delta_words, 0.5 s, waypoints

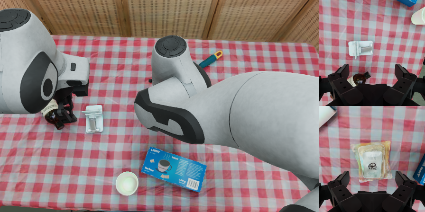R 27 746 299, 0 100 -1, 2 -1 -100, 85. L -244 629 246, 1 100 -8, 7 -8 -99, 85. Camera 862, 1 93 36, 100 -1 0

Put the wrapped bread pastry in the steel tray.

R left 3 down 6 away 6 tipaway 1 L left 5 near 17 tipnear 1 cw 1 close 1
